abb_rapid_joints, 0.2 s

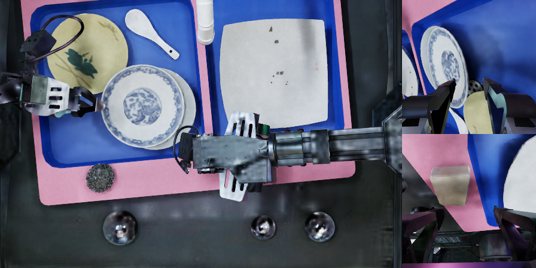R joints 4 24 -3 6 98 12, -52 -126 92, -7 -51 -86, 99 -15 0, 63. L joints 24 -27 68 -54 20 -15, 47 202 72, -5 -64 -77, 6 77 -64, 35. Camera -2 0 859, -1 -1 -100, 0 -100 1
T_ROB_R: MoveAbsJ [3.8,24.1,-2.9,6.3,98.0,12.3], vmax, fine, tool0;
T_ROB_R: g_MoveTo 62.8;
T_ROB_L: MoveAbsJ [24.4,-26.6,68.1,-54.3,20.4,-14.6], vmax, fine, tool0;
T_ROB_L: g_MoveTo 35.3;

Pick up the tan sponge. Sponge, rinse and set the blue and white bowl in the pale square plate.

T_ROB_R: MoveAbsJ [6.2,26.0,-4.4,7.5,96.3,14.2], vmax, fine, tool0;
T_ROB_L: MoveAbsJ [24.3,-19.6,66.8,-70.1,17.9,0.9], vmax, fine, tool0;
T_ROB_L: g_MoveTo 30.0;
